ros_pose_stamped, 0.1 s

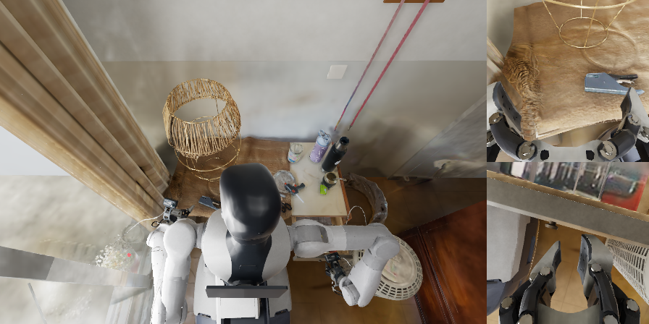R -42 -458 -46, 59 16 -79, 27 -96 0, 21. L 247 343 150, 92 -26 -29, -27 -96 0, 126. Camera -196 -3 1348, 50 1 -86, 1 -100 -1
right_pose: {position: {x: -0.0420, y: -0.4583, z: -0.0457}, orientation: {x: -0.938, y: -0.127, z: -0.319, w: 0.044}}
right_gripper: {position: 0.0207}
left_pose: {position: {x: 0.2474, y: 0.3431, z: 0.1498}, orientation: {x: 0.796, y: -0.108, z: 0.590, w: 0.081}}
left_gripper: {position: 0.1262}

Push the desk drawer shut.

right_pose: {position: {x: -0.0040, y: -0.4586, z: -0.0468}, orientation: {x: -0.937, y: -0.126, z: -0.323, w: 0.042}}
right_gripper: {position: 0.0200}
